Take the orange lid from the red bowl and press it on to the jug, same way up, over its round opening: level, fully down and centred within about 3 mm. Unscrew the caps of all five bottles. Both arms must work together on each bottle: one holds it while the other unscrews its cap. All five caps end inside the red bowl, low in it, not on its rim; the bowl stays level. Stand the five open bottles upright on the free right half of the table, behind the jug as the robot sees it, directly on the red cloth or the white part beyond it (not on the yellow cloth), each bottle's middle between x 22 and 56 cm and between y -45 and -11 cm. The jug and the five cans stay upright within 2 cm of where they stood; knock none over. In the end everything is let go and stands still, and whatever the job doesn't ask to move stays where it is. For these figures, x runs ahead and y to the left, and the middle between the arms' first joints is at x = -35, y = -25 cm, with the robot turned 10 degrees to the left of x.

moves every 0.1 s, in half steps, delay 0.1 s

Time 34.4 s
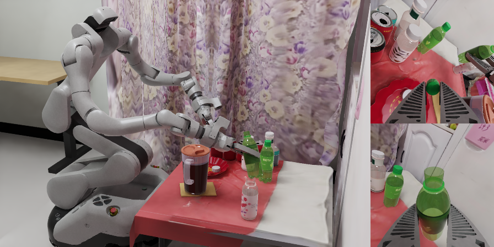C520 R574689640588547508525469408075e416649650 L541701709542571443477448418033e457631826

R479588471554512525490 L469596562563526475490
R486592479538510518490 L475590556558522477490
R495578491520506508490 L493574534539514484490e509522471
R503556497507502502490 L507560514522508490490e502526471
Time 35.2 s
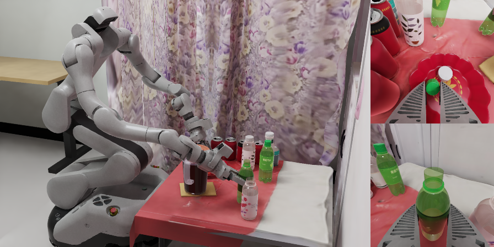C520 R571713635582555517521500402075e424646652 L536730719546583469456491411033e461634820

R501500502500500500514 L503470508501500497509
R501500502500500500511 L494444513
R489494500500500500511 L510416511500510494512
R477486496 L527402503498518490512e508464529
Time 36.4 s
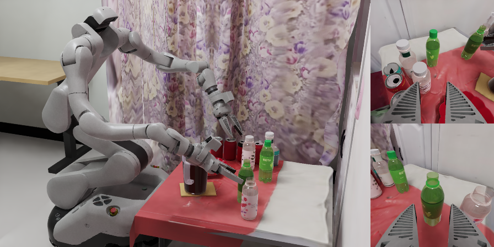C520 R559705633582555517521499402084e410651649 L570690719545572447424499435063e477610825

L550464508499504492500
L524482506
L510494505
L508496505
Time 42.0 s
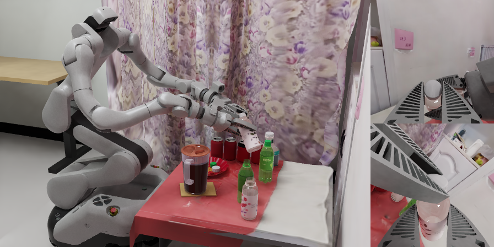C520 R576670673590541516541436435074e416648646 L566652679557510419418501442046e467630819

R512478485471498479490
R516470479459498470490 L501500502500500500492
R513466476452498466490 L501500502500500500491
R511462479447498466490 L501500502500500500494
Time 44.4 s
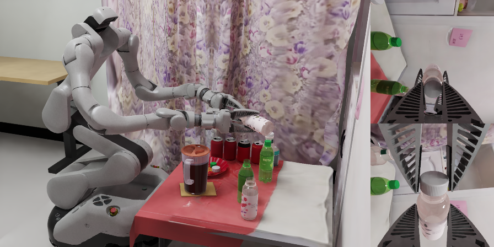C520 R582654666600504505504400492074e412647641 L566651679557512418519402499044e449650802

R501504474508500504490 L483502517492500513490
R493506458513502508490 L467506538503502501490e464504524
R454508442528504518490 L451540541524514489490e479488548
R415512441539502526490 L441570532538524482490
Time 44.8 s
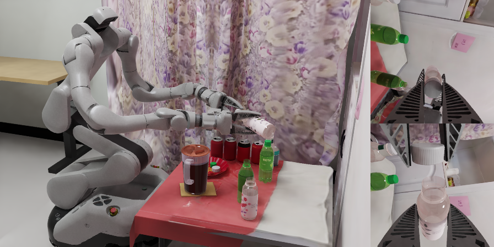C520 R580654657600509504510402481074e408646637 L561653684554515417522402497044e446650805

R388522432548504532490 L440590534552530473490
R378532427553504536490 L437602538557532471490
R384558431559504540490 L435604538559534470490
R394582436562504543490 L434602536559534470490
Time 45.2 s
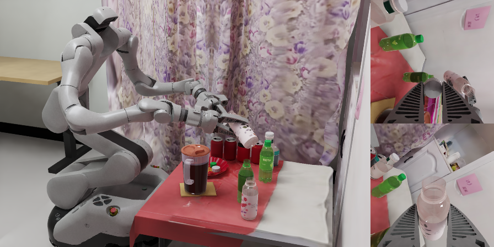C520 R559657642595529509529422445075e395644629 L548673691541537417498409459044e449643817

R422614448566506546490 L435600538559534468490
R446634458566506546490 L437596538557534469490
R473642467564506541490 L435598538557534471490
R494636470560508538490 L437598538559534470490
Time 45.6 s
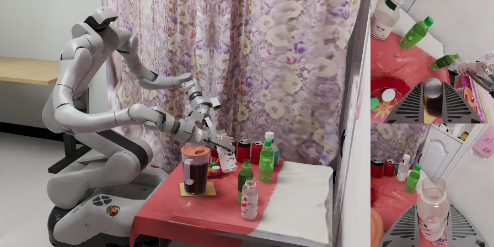C520 R546683633582551525545467417075e393643628 L535694698534561428468436430043e453635823

R503626480551506528490 L440594541559534468490
R509618484542506521490 L442590540557534469490
R508596493523504511490 L453586534549530472490
R511570500507502502490 L463580526542526476490e513514476
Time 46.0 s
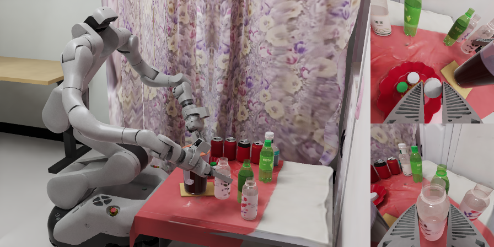C520 R546709630574556537545499411075e405645633 L523714706534579448441475423043e457633823

R508546504 L482568515528516483490e508520474
R505530502 L493558498516508492490
R505510502 L505552492507502495490
R501502504 L512546487
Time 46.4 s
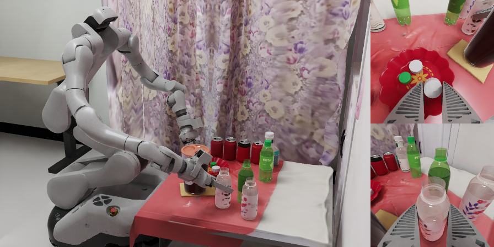C520 R547715630575555537545499411075e409645636 L520727708537583457433492426043e459636819

R499502503501498502514 L510526492500500500514
R499504503501498502511 L506508498500500500509
R490496497500500500511 L499470504500500500508
R480484492 L494442513
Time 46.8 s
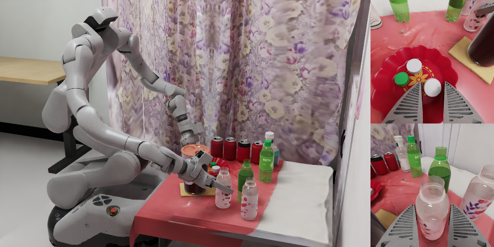C520 R546715630575555538546499411084e408645635 L521729707537582457434491426051e460636818

R461476480 L518424508501502497500
R448470474 L540422498501504496500
R445474477 L585420482498506490500
R451480482 L612424470496506489500
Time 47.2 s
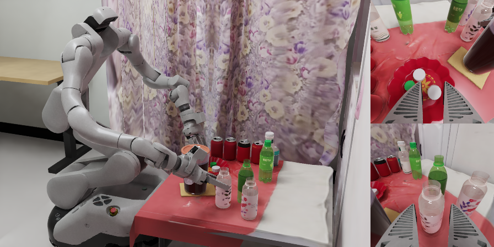C520 R539708626575555537545498411084e401645632 L528714706538581455432492427051e465632818

R469492492 L628426466496506489500
R485502499 L631426463498506488500
R494504502 L631424463498506488500
L631420463496506489500e579436461
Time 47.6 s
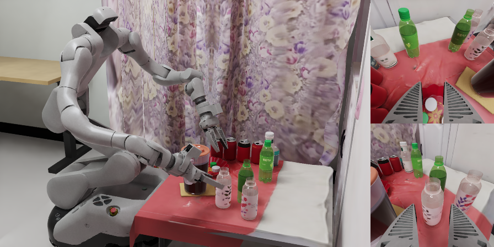C520 R535707625575555537545498411084e396645630 L552701699541578452428495431051e478625811

L634418464496506489500e575430460
L642414468497504486500
L634414464495504487500
L626416461493504488500
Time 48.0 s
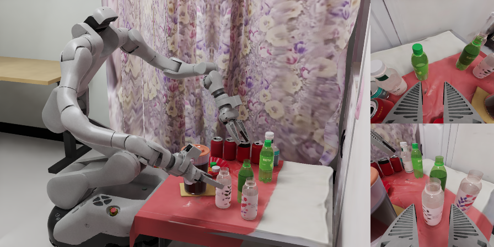C520 R535707625575555537545499411084e396645630 L576688692543574448424498435051e491613802

L605430468496502489500
L582442475497502492500
L543466484
L519482495
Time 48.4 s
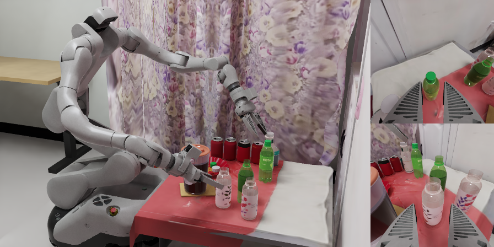C520 R535707625575555537545499411084e396645630 L592678688546570446423501436051e497605795

L504498499
hold
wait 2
R500486500500500500505 L509512488
R502472499500500500505 L518524479
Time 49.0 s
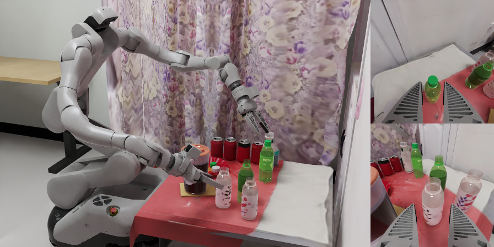C520 R535706624575555537545499411086e396644630 L593679687546570446423501436051e499603792

R503458503 L525532468500500500496
R505450507 L528534465
R507440514495498498500 L522526467497500499494
R511432517492498496500 L518518474
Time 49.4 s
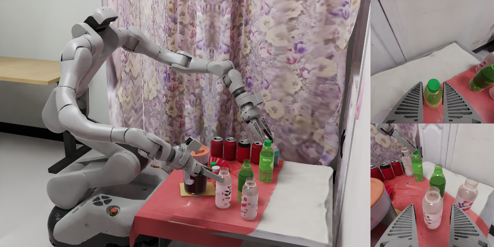C520 R536696625575555537545498411087e395643628 L598686681546570446423501436047e500603785

R516432526489498493505 L510510486500500500469
R519434534488498491505 L502502495500500500471
R522442543483496489500 L499498498500500500486
R527446546481496488500 L500500500500500500486
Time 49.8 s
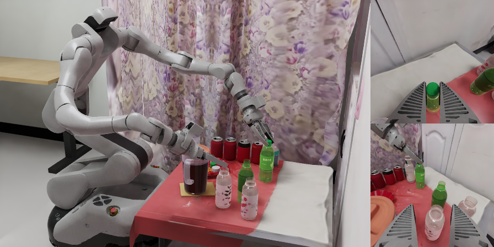C520 R540683631578553534546488412091e393643627 L599687680546570446423501436031e501602782

R529454556480496486500 L500478500500500500486
R532458559478496487500 L498456501
R532464565477494485500 L481430500491502493490
R538460563477494483500 L464422500482502485490
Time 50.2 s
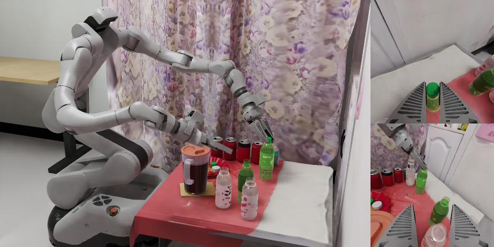C520 R545676642581551528547471417091e394644629 L598678678547567443423501437031e499604787

R541462566476494481500 L435442509474504480490
R541464566474496482500 L416456509466506476490
R539468567476496481500 L402464512463506473490e400588613
R540468564476494481500 L398466511463506473490e395580593
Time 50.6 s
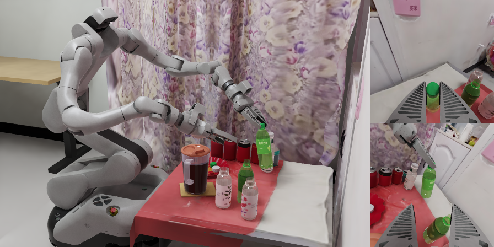C520 R552672655586546523546453425091e396646632 L585661678556542428421501439031e487615806

R535470555479496484500 L398476507466506476490
R533468550481496483500 L406474504467506478490
R526474537486496486500 L429478502475506484490
R522478532490498489500 L446484503481504488490
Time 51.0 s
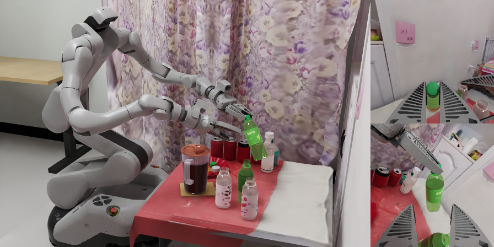C520 R557669665589541520543440433091e398647635 L569653678557515419418501442031e472626818

R516484515494500494500 L474490503491502493490
R508488505 L490500502
R506490500
R504492501
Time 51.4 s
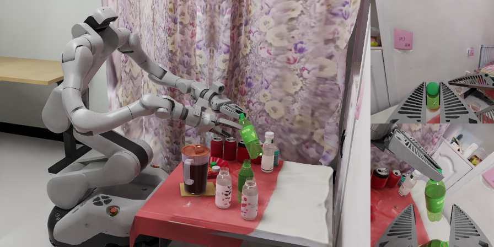C520 R559668667590540519542437434091e400648636 L565652678557510418418501443031e469628819

R504492501
R503492501
R503494501
R503496501
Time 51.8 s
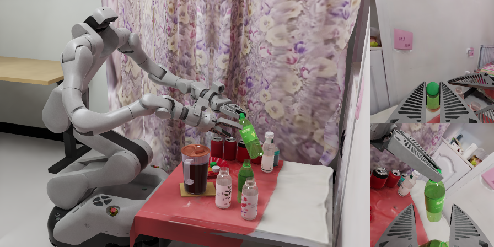C520 R559667667590539519541437435091e400648636 L566652678557510418418501443031e469628819

hold
hold
hold
R525510504
R552520509
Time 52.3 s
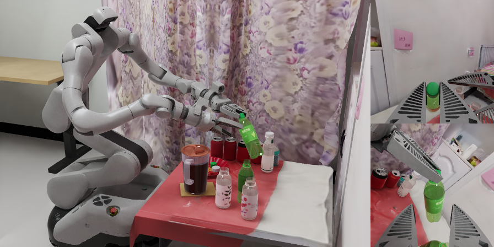C520 R561668667590540519541437435091e403648637 L566652679557510418418501443031e469628819

R575522513500500500496
R585520516
R571514513502500499495
R555508510
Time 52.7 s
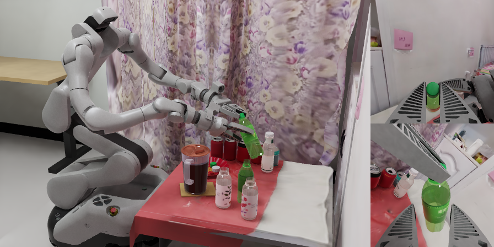C520 R575674670590540519542437435087e412647642 L566652679557510418418501443031e469628819

R528502507500500500460
R510496505500500500460
R501498504500500500474 L499500498500500500507
R501500504500500500474
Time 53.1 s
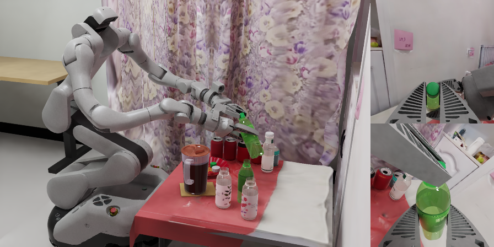C520 R578674670590540518542437434072e417646644 L566652679557510418418501443031e469628820

R504494499494500494474 L497502499498500501514
R508488493486498490490
R513476483472498480490
R519464470460500472490 L501500502501500502492
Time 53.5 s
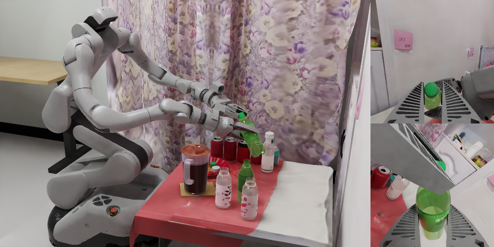C520 R580672669593535515537427442072e416646643 L565652678557509418418501443043e469628819

R519454470452500466490 L501500502501500502491
R519446470447498464490 L500498500500500500494
R515444477449498465490 L499496498
R511448483454500468490
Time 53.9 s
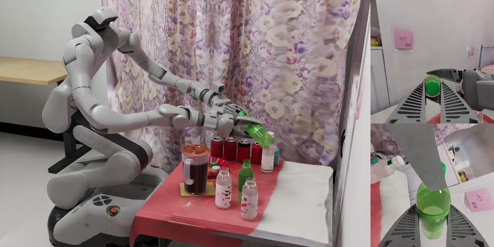C520 R584661664599514506515405473072e414646641 L566652679557510418418501443034e469628820

R507462489468500477490
R504476492478500487490
R501488496489500493490 L499498498500500500482
R501498496 L499500498500500500482
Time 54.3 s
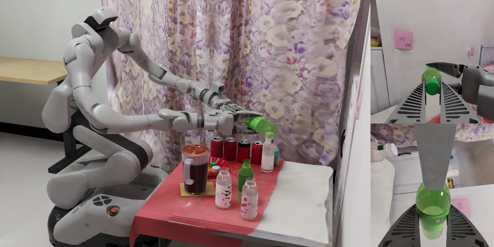C520 R585654662600503505504401490072e414646640 L566652679557510418418501443032e469628820

L499500498500500500485
L500502500500500500485
L500502500486498520485
L500500500474494539490
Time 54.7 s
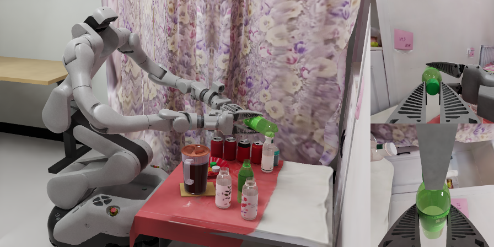C520 R585654662600503505503401490072e414646640 L566652679557510418419494442032e468629819

L498502501457492564490
L498502501444490580490
R501504496 L497504499438488588490
R501504496 L499504498436488593490
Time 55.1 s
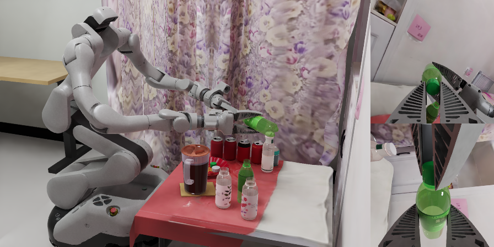C520 R585654662600503505503401490072e415646640 L566651679557510419442435451032e463635816

R501506496 L499504498436488593490e450562454
R502504493 L497504499437488591490e446564445
R504504492 L497504497443490582490
R504504494 L497504497449492571490
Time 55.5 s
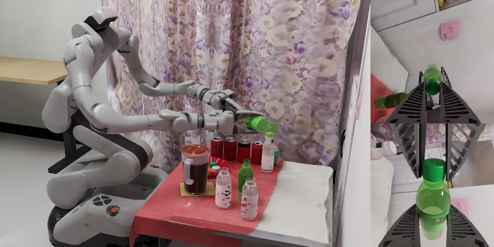C520 R585654661600503504503400491072e415645640 L566651679557511419500401486032e455645808

R506502494 L497502499467494550490
R506502494 L499502498477496532490
R502502476507502502490 L483502519492500513490
R496508461515504505490 L467508539503502501490
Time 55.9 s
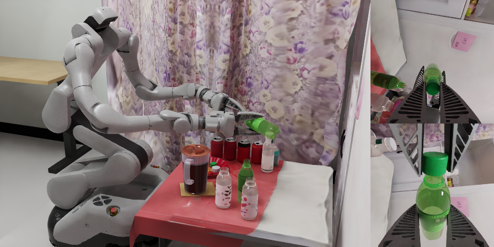C520 R586655658600503504504401489072e414645639 L565651680556511418525403504032e451648806

R461516440534510513490 L459542538524512489490
R429522432552514520490 L455572529538522482490
R404534424562518524490 L458594530553528475490
R394542419568520529490 L457604533557530471490e533456545
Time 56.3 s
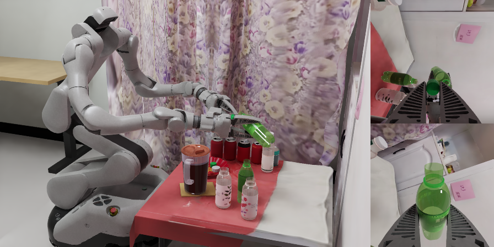C520 R576657643599515497512411457072e406647637 L556661685548524415512403480032e451644814

R392548418570520530490 L457606533559532470490e535456538
R394550419568520529490 L454608532559534470490
R402562418568520529490 L457604535561532469490
R411570417568520529490 L459598534559532468490
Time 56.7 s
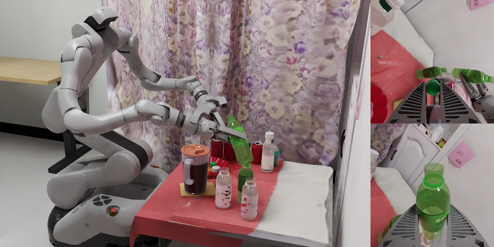C520 R556664623593536495517445418072e395648636 L545683690536549421483420443031e458636820

R437588419563518526490 L459596534559532468490
R457602418558516524490 L460596536559532468490
R487614424545514518490 L461592533559534468490
R513610429534512513490 L463590533559534468490
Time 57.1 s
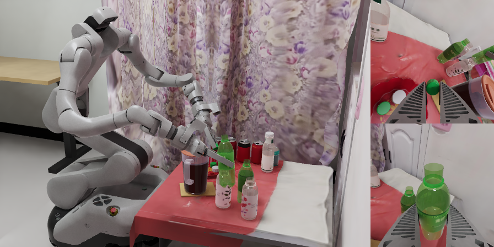C520 R546685607585552502512484402072e397648636 L535705696532571438453455424031e464631820

R522610449526508508490 L474584528551528471490e523508468
R523606458521506505490 L482578521544524474490e516518462
R516588479511504502490 L488570507528516483490
R512562491 L501558497514508491490
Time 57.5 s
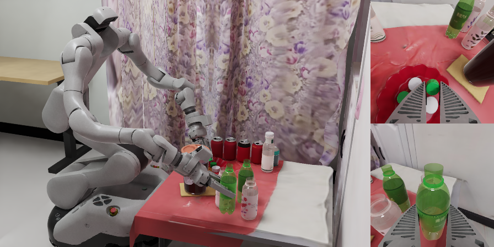C520 R549707598583556506508499400071e406647638 L529722700536582455434488426031e468633814

R507540502 L511552496507502495490
R504528501 L514548493
R506510500499500498506 L513528495500498500514
R505502502 L509510501500498500510
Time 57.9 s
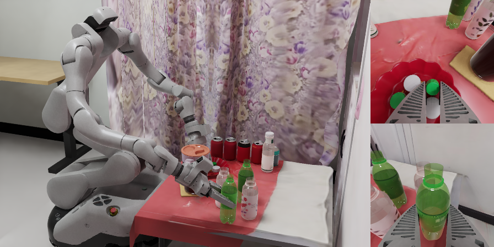C520 R550713598583555506507499400071e409647639 L530731699536583457433491426032e470634810

R501502502500500500514 L502474512502500499509
R501500502500500500514 L498446518
R489492500500500500511 L520426527501500497500
R477484500 L541422532501502496500
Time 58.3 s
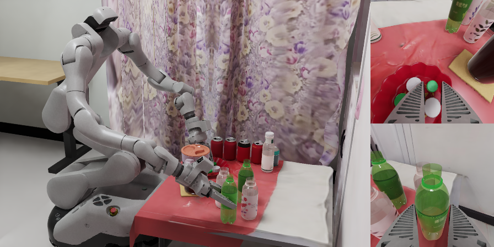C520 R549713599583555506508499400084e407647639 L531721700536582456433490426040e471632812

R456476497 L583424536499504492508
R442470498 L610432533498506490508
R442474498 L631434538500504487509
R447480500 L633432537500504487506
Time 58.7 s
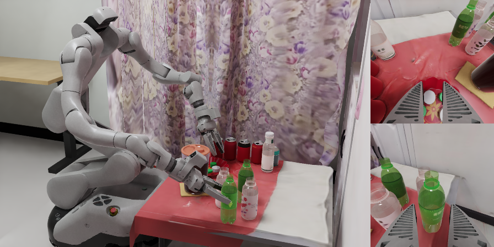C520 R541706597583555506507499400084e399649638 L549707705539579453429493430048e477623815

R469490503 L630432536498504488507
R486500503 L632430535498504488505
R497502503 L634426535498504488507
L636424534498504488506
